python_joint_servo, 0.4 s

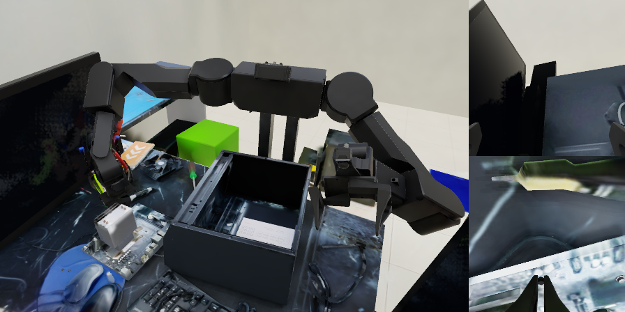R joints -75 81 112 -97 122 -32 -38, 397 -428 25, 5 15 -99, -85 52 3, 5. L joints 39 -43 -38 136 11 36 -81, 539 217 333, 96 -2 -28, -10 -95 -29, 99. Torso joints 40. Base. Camera 958 140 744, -78 -26 -56, -31 95 0
right.servo_j([-1.310, 1.409, 1.960, -1.686, 2.134, -0.558, -0.670])
right.gripper.move(0.005)
left.servo_j([0.687, -0.752, -0.669, 2.373, 0.200, 0.622, -1.408])
left.gripper.move(0.099)
torso.move(0.040)
base.move(0.000, 0.000, 0.000)

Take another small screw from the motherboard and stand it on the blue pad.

right.servo_j([-1.332, 1.419, 1.950, -1.690, 2.138, -0.595, -0.695])
right.gripper.move(0.000)
base.move(0.000, 0.000, 0.002)
